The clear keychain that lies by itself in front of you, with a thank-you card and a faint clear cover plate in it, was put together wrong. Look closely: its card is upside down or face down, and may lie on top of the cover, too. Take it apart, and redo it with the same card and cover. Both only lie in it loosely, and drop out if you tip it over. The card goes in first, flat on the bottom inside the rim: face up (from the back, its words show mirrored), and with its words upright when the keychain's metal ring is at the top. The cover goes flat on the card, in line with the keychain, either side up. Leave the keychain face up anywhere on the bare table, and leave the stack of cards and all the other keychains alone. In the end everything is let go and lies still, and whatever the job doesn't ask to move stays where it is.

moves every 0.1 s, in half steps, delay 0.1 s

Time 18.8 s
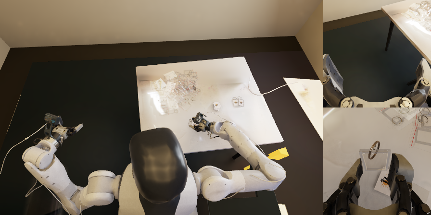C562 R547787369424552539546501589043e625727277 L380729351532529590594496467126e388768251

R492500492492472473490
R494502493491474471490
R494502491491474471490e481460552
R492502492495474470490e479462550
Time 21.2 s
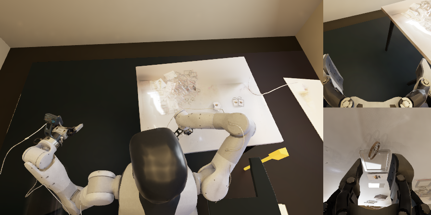C562 R538797357514598511443499582043e586688322 L380729351532529590594496467126e388768251

R499514494504492493490
R499514494503494493490
R501510494
R501504498
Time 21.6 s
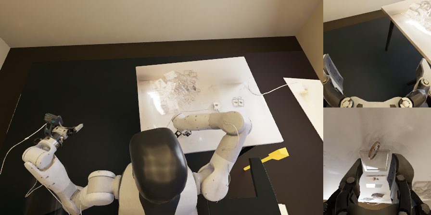C562 R537800357518597514440499580043e581687323 L380729351532529590594496467126e388768251

hold
hold
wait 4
R500502500500500500515
R500500500500500500515
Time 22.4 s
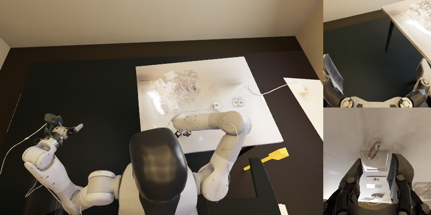C562 R537800356518597514439500580044e581687323 L380729351532529590594496467126e388768251

R500500500500500500512
hold
R500490500
R500480500
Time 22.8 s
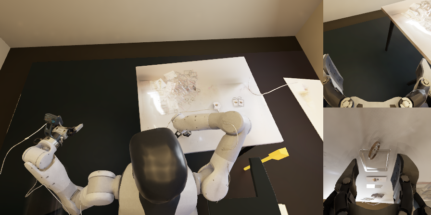C562 R537800356518597514439500580057e581686323 L380729351532529590594496467126e388768251

R510468508499526504500
R518462516497550507500
R530470530500566508500
R534484531498576511500
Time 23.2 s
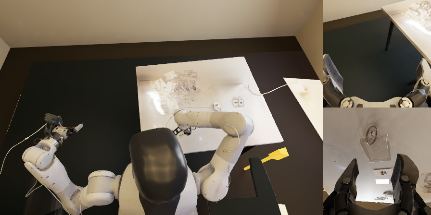C562 R540794357517598507461501592057e582683321 L380729351532529590594496467126e388768251

R536494531500578510494
R536496533502578510494
R536498529502578510493e544526494
R536500531502578510500e551534490
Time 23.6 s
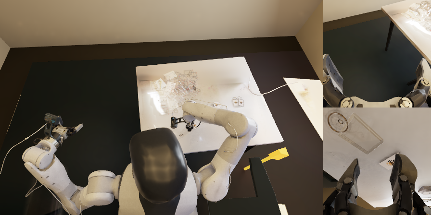C562 R547793363511599498518500598052e585684319 L380729351532529590594496467126e388768251

R528506524503576514495
R531504526507576511500
R527518520506562507500
R521530518505546505500e528532497
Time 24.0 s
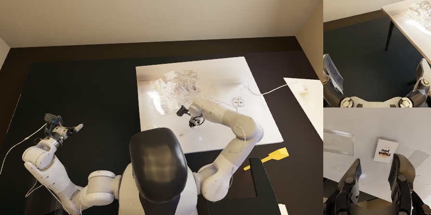C562 R554794368502600498567500574047e594689317 L380729351532529590594496467126e388768251

R512534505503524503500e519532504
R500528500500506502500
R496516499
R498512500
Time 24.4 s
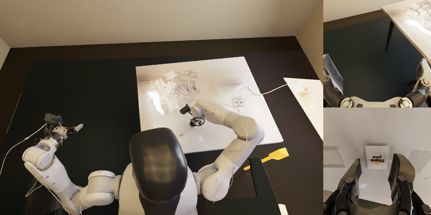C562 R556800369501600499578500563047e596693317 L380729351532529590594496467126e388768251

R499506502
R498504500
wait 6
R500500500
R500498500
R500498500500500502477
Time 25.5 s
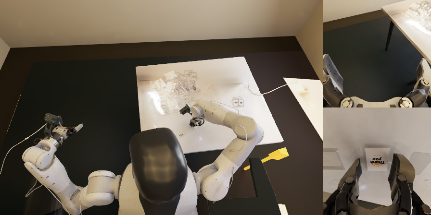C562 R556800370501600499578500563047e596694318 L380729351532529590594496467126e388768251

R500500500500500502477
R498500499500500500486
hold
R498492499
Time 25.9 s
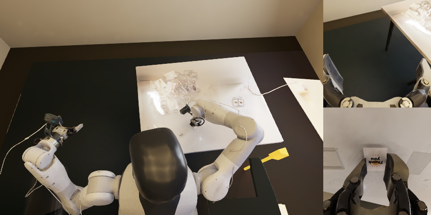C562 R556800370500600500578500563028e596693318 L380729351532529590594496467126e388768251

R498484500
R491462496500516500506
R481444488500532502500
R469452483502552501500
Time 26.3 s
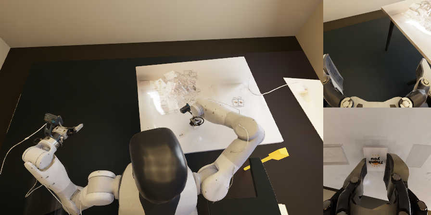C562 R555795368501600499583500556028e597692316 L380729351532529590594496467126e388768251

R464470478502566500500
R461484472500568500500e518518496
R459486473500568502500e520528499
R454492470501570504500
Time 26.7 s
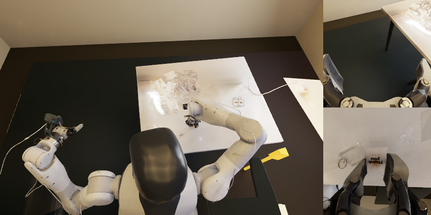C562 R549789363501600499600499509028e598691314 L380729351532529590594496467126e388768251

R458492471500568500500
R458494469498568500500
R469492472501576496500
R472492470501586494500e426416493
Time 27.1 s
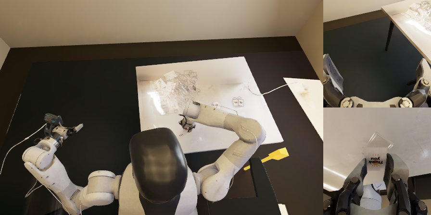C562 R539788357496600499594503466028e596689315 L380729351532529590594496467126e388768251

R471492464498592492500e407404487
R478492468500586490500e402408484
R488492474500578490500e405418479
R501496485500552490500e432444483
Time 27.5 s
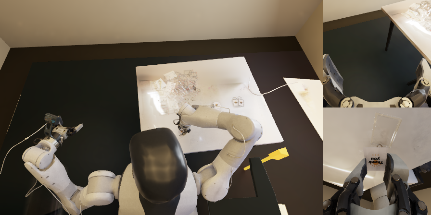C562 R532787352495600498573503431028e586678314 L380729351532529590594496467126e388768251

R511498495502522491500e467472489
R508498500503504495500
hold
hold
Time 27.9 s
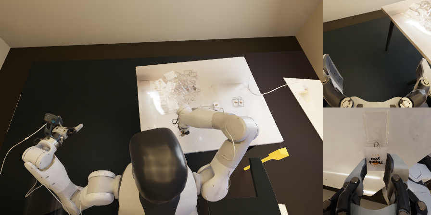C562 R532787351499600500560500420028e578672312 L380729351532529590594496467126e388768251

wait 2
R515510511
R527520520500498500500
R530536522
R527546518496500501500
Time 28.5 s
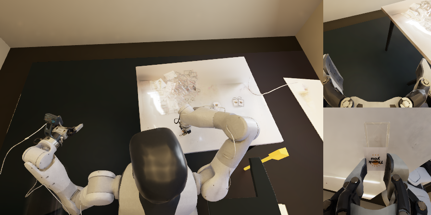C562 R536789354500600501562501421028e580674313 L380729351532529590594496467126e388768251

R516542508e486512520
R504534501e477502514
R504522499
R501516498
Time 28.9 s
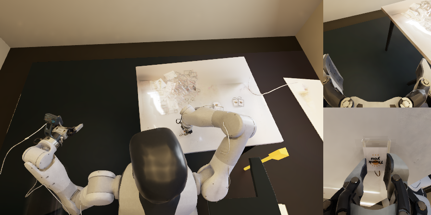C562 R539797356499600499562500421028e579677317 L380729351532529590594496467126e388768251

R500508500
hold
hold
hold
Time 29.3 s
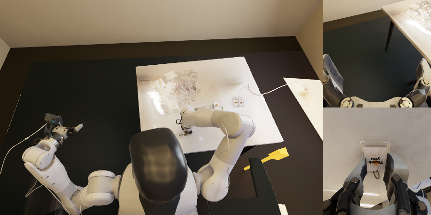C562 R539798355499600499561500421028e578677318 L380729351532529590594496467126e388768251

hold
R500500500500498500517
R500500500500498500517
R498500499500500500512
hold
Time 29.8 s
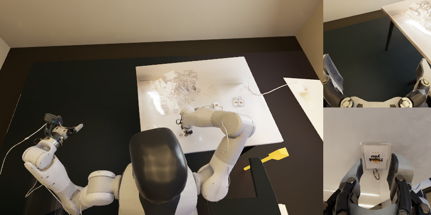C562 R539798356499600499562500421043e578677318 L380729351532529590594496467126e388768251

R500490500e486484493
R500482500e483478488
R522476515502474500500
R544476529500448500500
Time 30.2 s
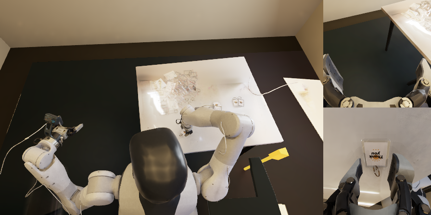C562 R540796356500600499566499425044e577676317 L380729351532529590594496467126e388768251

R552482539500436502500
R553490541501432504500e517504494
R557496540499426502500e500498498
R570496543499428496500
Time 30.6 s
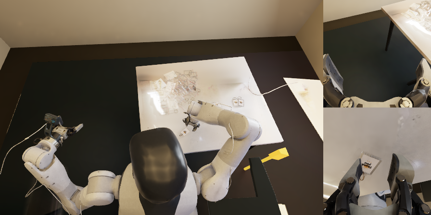C562 R550793363499600499594501465044e584678315 L380729351532529590594496467126e388768251

R563500543500430500500
R563502541500428500500
R565506540500430498500
R565508540500430500500e525532511
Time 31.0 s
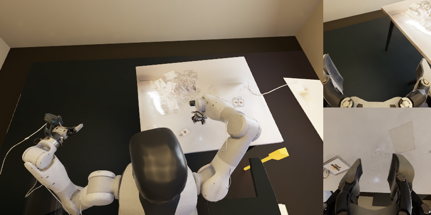C562 R563793373500600499598500521044e584680316 L380729351532529590594496467126e388768251

R548522530500450500500e527536512
R525534521500470502500
R506532509500486502500
R502524501
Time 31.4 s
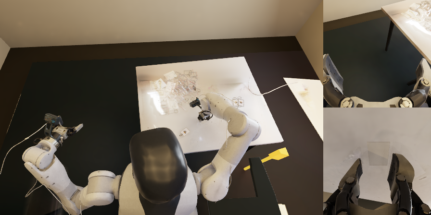C562 R571798378500600499585500552044e587685319 L380729351532529590594496467126e388768251

R500516500
R500512500
R500506502
R500506500
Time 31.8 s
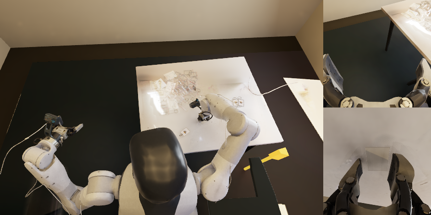C562 R571800379500600500585500552044e587687320 L380729351532529590594496467126e388768251

R501506498
R501506496
R501506496
R501506496
R501504496
R501504496
R501502496
R501500496
R501500496498500500479
R501500498500500500479
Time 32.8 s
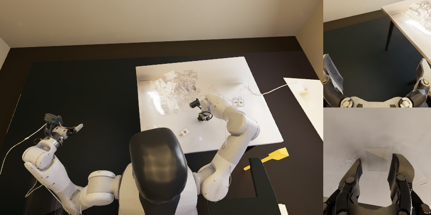C562 R571800379500600500585500552041e587687320 L380729351532529590594496467126e388768251

R500500498500500500487
hold
R500492500
R500482500
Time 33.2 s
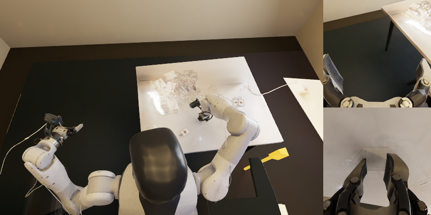C562 R571800378500600499585500552029e587686320 L380729351532529590594496467126e388768251

R481460488500520500506
R463442474500540500500
R440452463502556500500
R428470455502568500500e513482476
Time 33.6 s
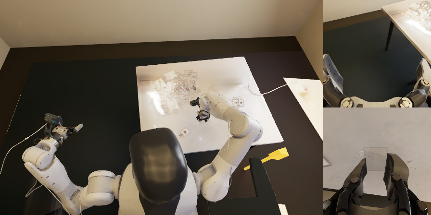C562 R566792374500600499595500531028e588682316 L380729351532529590594496467126e388768251

R424482448500570500500e521498483
R420486449500572502500
R420488449500572502500
R422490449500572502500
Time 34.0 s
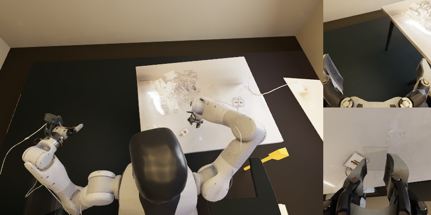C562 R552789364500600499597500475028e590680313 L380729351532529590594496467126e388768251

R424492448500570500500
R424492446498570500500e426440499
R439492451499564496500e397416491
R458492461501560494500e393418484
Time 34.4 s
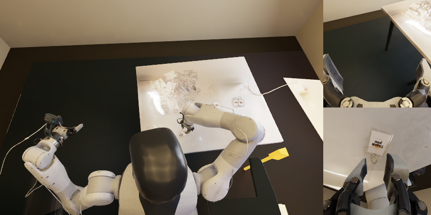C562 R537788355496600498577502437028e589680313 L380729351532529590594496467126e388768251

R482494477502538491500e429448486
R503496495503512493500e471480492
R503500503
R502500501
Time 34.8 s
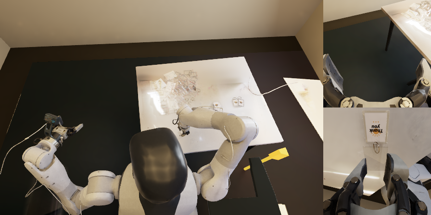C562 R533787351499600499562500421028e577671312 L380729351532529590594496467126e388768251

hold
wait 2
R513510511
R525520521
R528534522
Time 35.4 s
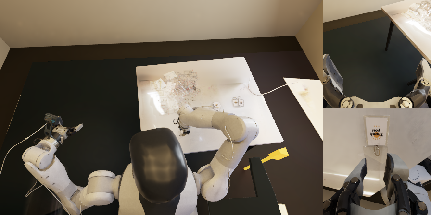C562 R535788352499600500562501422028e578672312 L380729351532529590594496467126e388768251

R525544519500500498500e491518523
R514540509e480510521
R506532501
R502522500
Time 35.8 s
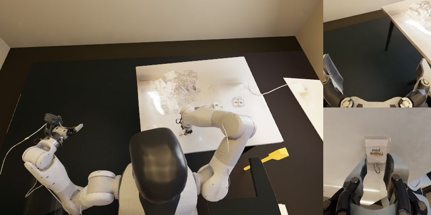C562 R538795355499600500562500422028e577675316 L380729351532529590594496467126e388768251

R502516500
R500508502
Re490496500
hold
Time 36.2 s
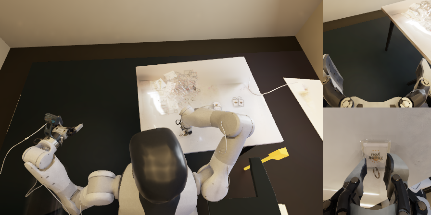C562 R538798355499600499562500422028e577676318 L380729351532529590594496467126e388768251

hold
hold
hold
R500500502500500500517
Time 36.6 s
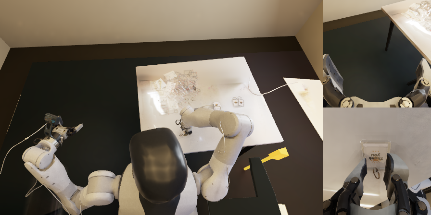C562 R538798355500600499562500422028e576676318 L380729351532529590594496467126e388768251

R500498500500500500517
R502500500500500500512
hold
R500492498
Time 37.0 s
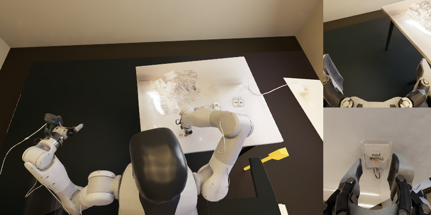C562 R539798356500600500562500422044e575675317 L380729351532529590594496467126e388768251

R500484498e487482489
R495452497500498500511e486464468
R495426495500500500511
R486428495502500501527
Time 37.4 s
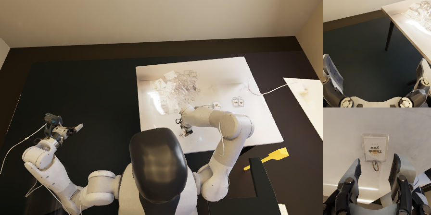C562 R538792354500600498562499422051e574672314 L380729351532529590594496467126e388768251

R481444490502500501522
R488472491500498500513e478476478
R496490499e481486490
hold
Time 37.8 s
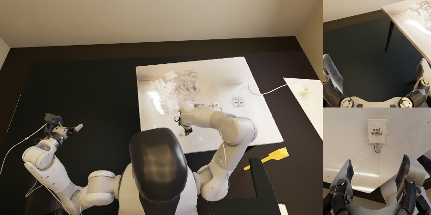C562 R535783353499600499563500422075e572666308 L380729351532529590594496467126e388768251

hold
hold
hold
hold
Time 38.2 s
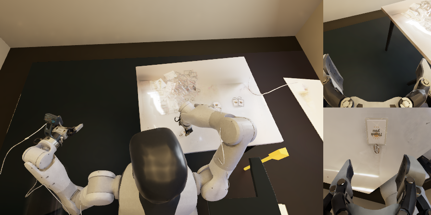C562 R536782353499600499563500422075e571666307 L380729351532529590594496467126e388768251

hold
hold
hold
hold
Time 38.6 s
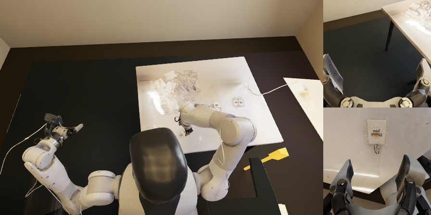C562 R536782353499600499563500422075e571666307 L380729351532529590594496467126e388768251

hold
hold
hold
hold
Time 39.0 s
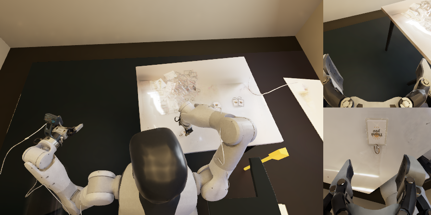C562 R536782353499600499563500422075e571666307 L380729351532529590594496467126e388768251

done
